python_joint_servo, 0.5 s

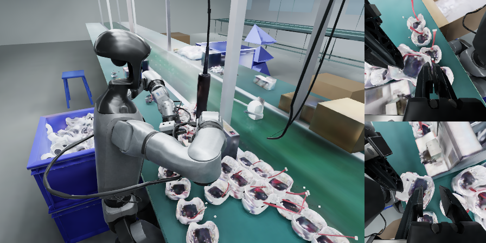R joints -77 -78 57 -31 95 58 12, 215 -67 132, 8 55 -83, 91 -38 -17, 31. L joints -95 63 -86 -47 -61 32 -17, 146 -35 124, -12 -69 -71, -91 36 -20, 4. Camera -50 -572 583, 34 80 -50, 92 -39 0
right.servo_j([-1.350, -1.361, 0.988, -0.546, 1.662, 1.021, 0.210])
right.gripper.move(0.031)
left.servo_j([-1.652, 1.099, -1.504, -0.819, -1.064, 0.553, -0.288])
left.gripper.move(0.004)

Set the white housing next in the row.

right.servo_j([-1.337, -1.356, 0.994, -0.544, 1.658, 1.008, 0.195])
right.gripper.move(0.000)
left.servo_j([-1.654, 1.099, -1.508, -0.818, -1.064, 0.550, -0.287])
left.gripper.move(0.000)
